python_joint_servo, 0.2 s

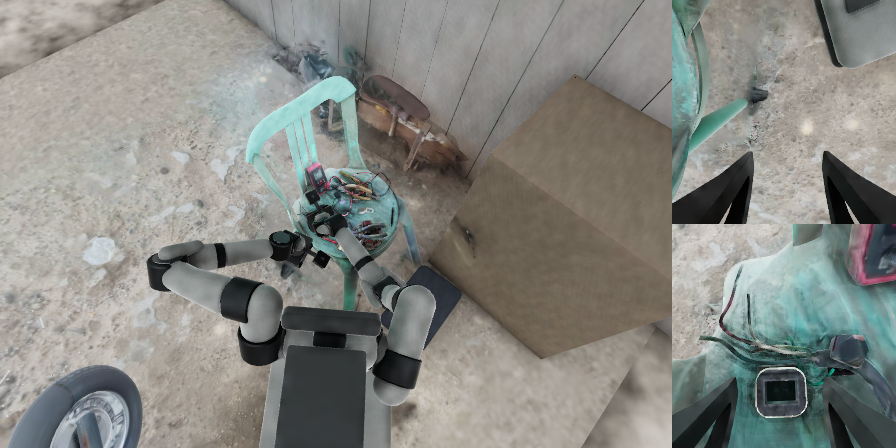R joints -15 -6 -36 -77 14 51 7, 541 109 30, 54 36 -76, 56 -83 1, 53. L joints -59 64 -81 -134 -18 41 -64, 316 135 133, 0 -1 -100, -93 36 0, 43. Camera -173 -9 1319, 47 2 -88, 9 -100 2
right.servo_j([-0.267, -0.101, -0.625, -1.352, 0.240, 0.883, 0.125])
right.gripper.move(0.053)
left.servo_j([-1.032, 1.110, -1.422, -2.338, -0.312, 0.719, -1.116])
left.gripper.move(0.043)

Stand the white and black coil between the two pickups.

right.servo_j([-0.243, -0.113, -0.605, -1.349, 0.188, 0.870, 0.087])
right.gripper.move(0.054)
